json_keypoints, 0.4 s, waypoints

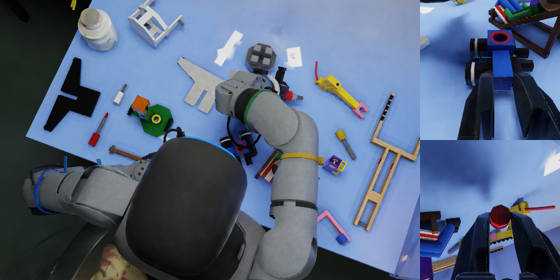R 331 -65 57, 37 -42 -83, 93 12 35, 18. L 166 18 32, 61 -75 -27, -78 -63 0, 16. Camera -14 -32 1008, 20 8 -98, 36 -93 0
{"right": {"points": [286.8, -14.1, 156.1, 313.2, -66.8, 49.9, 348.9, -62.3, 63.5]}, "left": {"points": [93.2, 107.4, 63.7, 152.1, 6.3, 31.8, 179.9, 28.8, 31.7]}}

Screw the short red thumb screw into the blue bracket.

{"right": {"points": [231.5, -53.0, 205.6, 247.2, -58.7, 86.4, 266.5, -55.2, 90.4]}, "left": {"points": [93.2, 107.4, 63.7, 158.2, 11.2, 31.8, 173.8, 23.8, 31.8]}}
